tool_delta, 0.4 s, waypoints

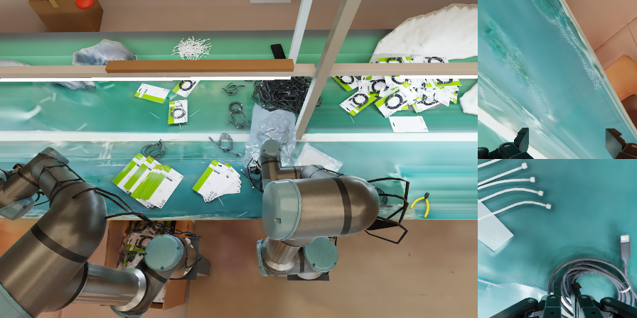R 100 1072 476, -2 99 12, -99 0 -15, 15. L -850 847 341, -41 86 29, -58 0 -81, 88. Camera 1089, -1 89 46, 100 1 0

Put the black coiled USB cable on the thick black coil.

R486500372500501500485 L500500500
